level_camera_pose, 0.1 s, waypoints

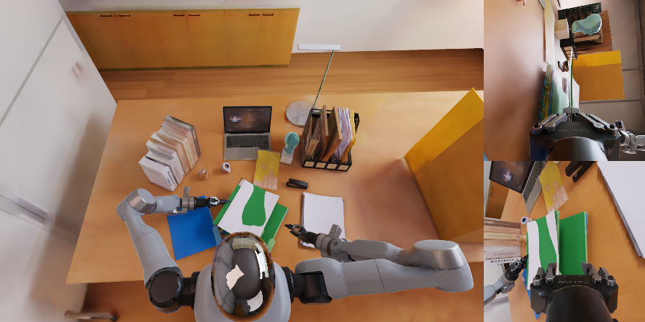R 236 1207 372, -56 66 50, 57 75 -35, 51. L -59 1268 537, 98 14 11, 15 -98 -9, 3. Camera 1361, 1 85 53, 100 -1 0
R559802343444566550557575465051 L485817384598514511515402491003

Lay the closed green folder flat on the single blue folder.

R559802343444566550557575465050 L477817380597514520516402493000
